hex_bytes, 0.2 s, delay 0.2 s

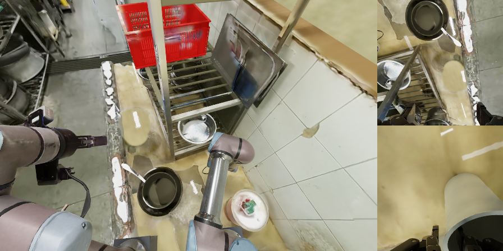R 393 1309 482, 50 86 4, -4 -2 100, 28. L -304 460 220, -3 87 49, -100 1 -7, 88. Camera 1432, 4 85 53, 100 -4 0

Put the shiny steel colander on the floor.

7FC806798800800800ACB800800800800800800000
